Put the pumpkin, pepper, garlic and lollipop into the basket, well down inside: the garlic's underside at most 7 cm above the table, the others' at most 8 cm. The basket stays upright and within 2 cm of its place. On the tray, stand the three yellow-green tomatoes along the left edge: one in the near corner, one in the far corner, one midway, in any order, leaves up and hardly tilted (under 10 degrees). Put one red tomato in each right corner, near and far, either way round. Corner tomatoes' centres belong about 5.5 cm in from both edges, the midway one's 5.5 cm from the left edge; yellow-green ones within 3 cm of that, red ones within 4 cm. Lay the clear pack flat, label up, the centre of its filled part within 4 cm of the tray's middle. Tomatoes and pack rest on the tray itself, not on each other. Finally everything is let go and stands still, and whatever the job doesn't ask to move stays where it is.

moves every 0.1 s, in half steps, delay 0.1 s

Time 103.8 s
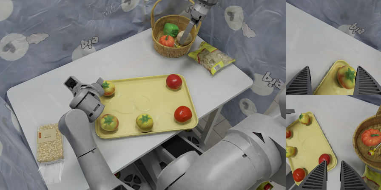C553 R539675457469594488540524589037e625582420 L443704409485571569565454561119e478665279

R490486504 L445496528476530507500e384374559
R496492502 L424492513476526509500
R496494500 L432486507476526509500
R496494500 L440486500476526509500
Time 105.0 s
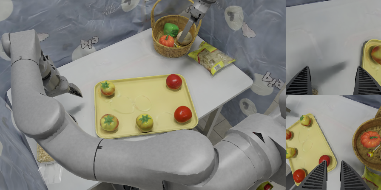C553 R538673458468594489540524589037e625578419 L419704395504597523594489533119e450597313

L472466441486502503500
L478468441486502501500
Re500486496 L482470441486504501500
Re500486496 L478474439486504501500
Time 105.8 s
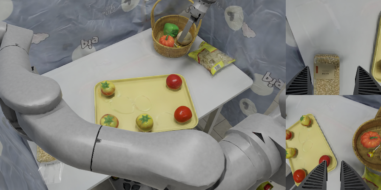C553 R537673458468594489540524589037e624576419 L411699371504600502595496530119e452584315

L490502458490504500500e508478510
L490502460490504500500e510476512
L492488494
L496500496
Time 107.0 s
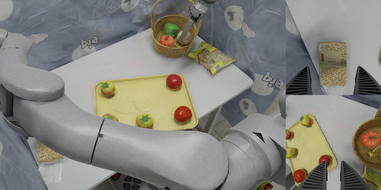C553 R538673458468594489540524589037e624576419 L410704359504600493596498528119e455580318

Re498488496 L490494510
R496496502 L498496510
hold
hold
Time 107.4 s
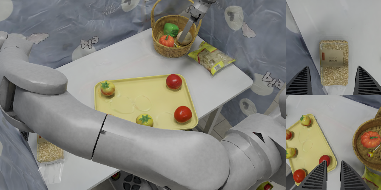C553 R538673458468594489540524589037e624575419 L409704359503600492596499527119e456580320

hold
L500516500
L502530498
L506544494
L506550494
L506548494e503524516
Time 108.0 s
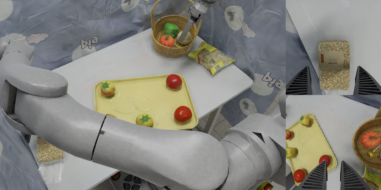C553 R538673458468594489540524589037e624575419 L409710358502600492596500527119e455582320

L504542496e505522518
L496518502500500500490
L500508502500500500490
L502504500500500500481
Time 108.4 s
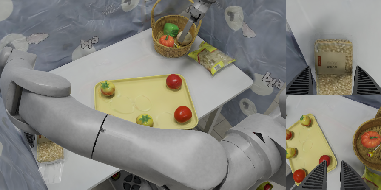C553 R538673458468594489540524589037e624575419 L409716358503600493596499527110e456585322

L502502498500500500481
L502502500500500498481
L500502500500500498481
L500502500500500500490
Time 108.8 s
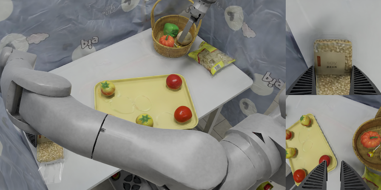C553 R538673458468594489540524589037e624575419 L410716358503600493596499527094e456586322

L500502498500500500490
L500500500500500500490
L500500500
L500498500
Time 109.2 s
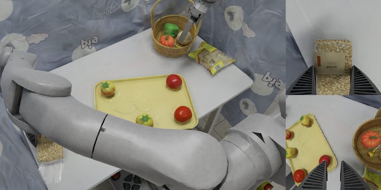C553 R538673458468594489540524589037e624575419 L410716358503600493596499527094e456586322

L502496500
hold
hold
hold
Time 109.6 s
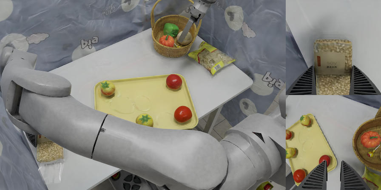C553 R538673458468594489540524589037e624575419 L410716358503600492596499527094e456585322

L502482500
L502466500
L506456504
L508456504
L504472502
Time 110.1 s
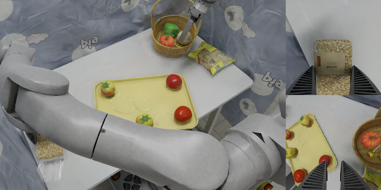C553 R538673458468594489540524589037e624575419 L411710358504600493596499527094e456582321

L500488502e506492508
Le506496510
L496496506
L496496506
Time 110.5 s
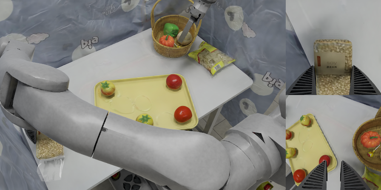C553 R538673458468594489540524589037e624575419 L412708358504600492596498528094e456579321

L496500502
hold
hold
hold
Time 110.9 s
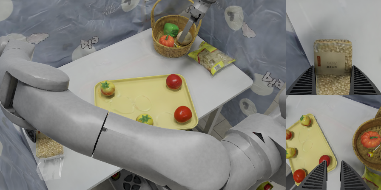C553 R538673458468594489540524589037e624575419 L411708358503600493596499527094e457579321

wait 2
L518490509500506500490
L539482518500512498490
L547478524500524498490
L547480524500532500490
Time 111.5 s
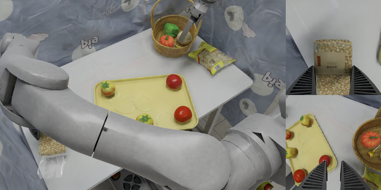C553 R538673458468594489540524589037e624575419 L416706360503600492598498521094e457576320

L547482524500538500490
L545484522500540500490e516462501
L545486524502540500490e518464503
L543484530502540500490
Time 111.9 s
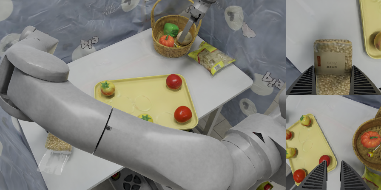C553 R538673458468594489540524589037e624575419 L425704364501600491600498495094e459570320

L543484528502538500490
L545486524500538500490
L545488522500540500490
L545488524500540500490
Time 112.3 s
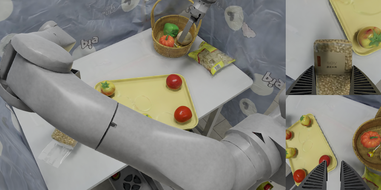C553 R538673458468594489540524589037e624575419 L434701368499600491595498467094e462565320

L545490522500538500490
L545490522502538500490e508484498
L547490520500540500490e508484496
L549488524500538498490
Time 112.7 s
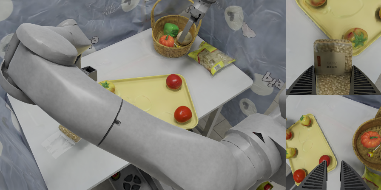C553 R538673458468594489540524589037e624575419 L442700372496600492582499442094e465561321

L547490524500538498490
L547490524502540500490
L547490522502540500490
L547490522500538500490
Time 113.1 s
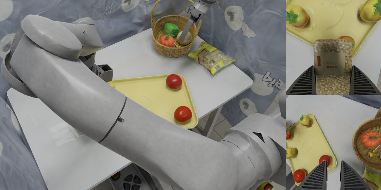C553 R538673458468594489540524589037e624575419 L451698377494600494563499422094e467558321

L545492522500538500490
L547492522500540500490
L547492522500540498490
L549492524500540498490
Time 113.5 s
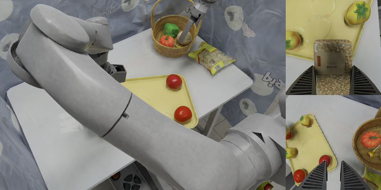C553 R538673458468594489540524589037e624575419 L460697380493600495539498408094e471555323

L549492524500538500490
L549492522500538500490
L547492522500540500490
L549494522500540500490
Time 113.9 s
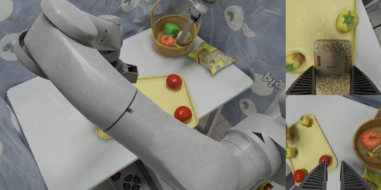C553 R538673458468594489540524589037e624575419 L468695385492600497512498401094e474554325

L549496522500540500490
L549496522500540498490e506502508
L549498522500538498490e504504510
L549502518500538498490
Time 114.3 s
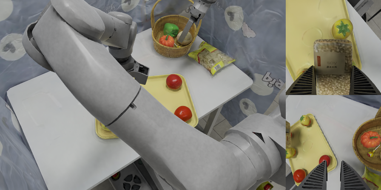C553 R538673458468594489540524589037e624575419 L477694389491600500484499401094e477553328

L549504520500538500490
L549504522500538500490
L549506522500540500490
L549508522500540498490
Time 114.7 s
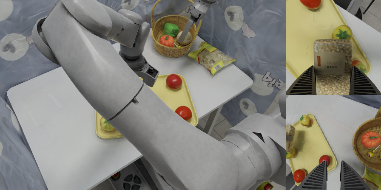C553 R538673458468594489540524589037e624575419 L486695393491600502458498409094e480554331

L555512524500536498490
L559516526500532498490
L563528527500520498490
L561538526500508498490
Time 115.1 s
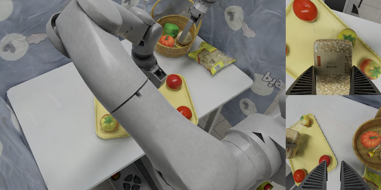C553 R538673458468594489540524589037e624575419 L496697398492600504438498422094e483556336

L547546520
L533546513
L524542509e501536522
L516524507e496524512
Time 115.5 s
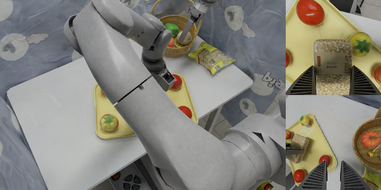C553 R538673458468594489540524589037e624575419 L503705401493600504435498424094e487562342

L506522504
L502522504
L502522502
L502520502
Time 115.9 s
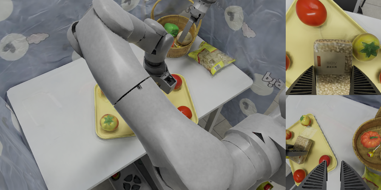C553 R538673458468594489540524589037e624575419 L505710402493600504435498424094e487566344

L500516504
L500514504
L500512504
L500512504
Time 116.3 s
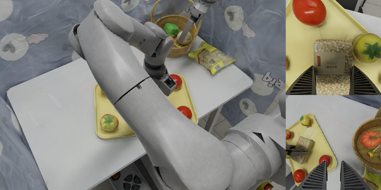C553 R538673458468594489540524589037e624575419 L505713402493600504435498424094e487568345

L500512504
L500510504
L500506504502498500517
L500502504502498500517
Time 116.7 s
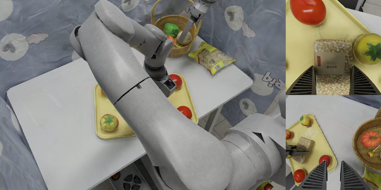C553 R538673458468594489540524589037e624575419 L505714402493600504436498423095e487569346

L502502502500500500513
hold
hold
hold
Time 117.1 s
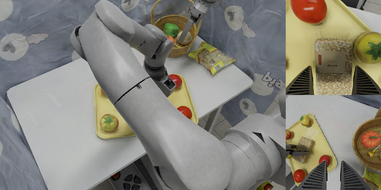C553 R538673458468594489540524589037e624575419 L505715402493600504436498423109e487568346

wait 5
L502474500
L504450498
L502438494500486500500
L498440490500472500500
L492454490500464500500
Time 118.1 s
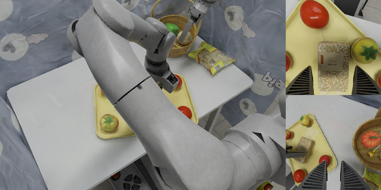C553 R538673458468594489540524589037e624575419 L506706400493600502440498420109e487564343

L491468486500462498500
L491476482500462498496
L489480480500462500500
L489484478500462500494
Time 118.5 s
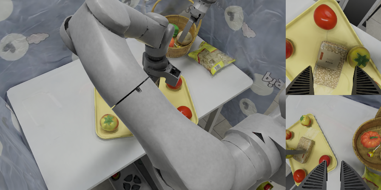C553 R538673458468594489540524589037e624575419 L506701397494600500463498407106e485559339

L491486478502462498500e477494481
L489490478502462498500e473498481
L489496476500460498500
L491500474500460498500
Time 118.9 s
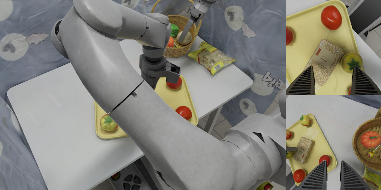C553 R538673458468594489540524589037e624575419 L505698392496600499489498401101e481558336

L491500474500462498500
L489500472500462498500
L489502472502462498500
L489504470502462498500
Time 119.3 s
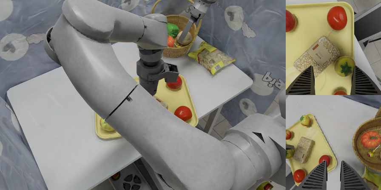C553 R538673458468594489540524589037e624575419 L504699387499600498516498401101e478559333

L489504468500464498500
L489502480500478500500
L491504484500488500500
L495506482500490500500
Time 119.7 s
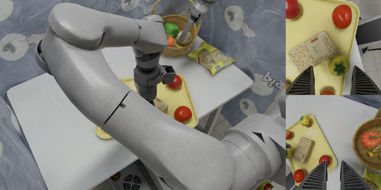C553 R538673458468594489540524589037e624575419 L502699382500600499535499406101e473560330

L495508482500490500500
L495506486500492500500
L496506488498494500500
L496504488498494500500
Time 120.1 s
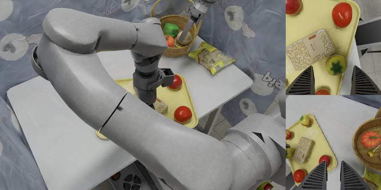C553 R538673458468594489540524589037e624575419 L502701380501600499540499408101e471561329

L496504488500494500500e486510493
L496504490500494500500e484510491
L496504488
L498502492
